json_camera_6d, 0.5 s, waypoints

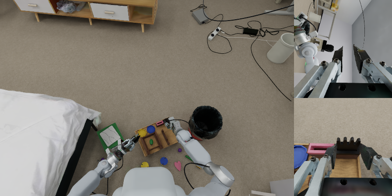R 172 186 1500, -30 -31 90, 92 -36 18, 46. L -56 247 1137, 73 -68 10, -42 -55 -72, 23. Camera 1562, -1 -50 -87
{"right": {"position": [0.172, 0.186, 1.500], "rotation": [-0.265, -0.884, -0.386, 0.917, -0.355, 0.184], "gripper": 0.046}, "left": {"position": [-0.056, 0.247, 1.137], "rotation": [-0.545, -0.482, 0.686, -0.416, -0.555, -0.721], "gripper": 0.023}}

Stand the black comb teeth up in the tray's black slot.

{"right": {"position": [0.172, 0.191, 1.507], "rotation": [-0.265, -0.884, -0.385, 0.916, -0.355, 0.185], "gripper": 0.000}, "left": {"position": [-0.056, 0.247, 1.137], "rotation": [-0.545, -0.483, 0.686, -0.416, -0.554, -0.721], "gripper": 0.024}}
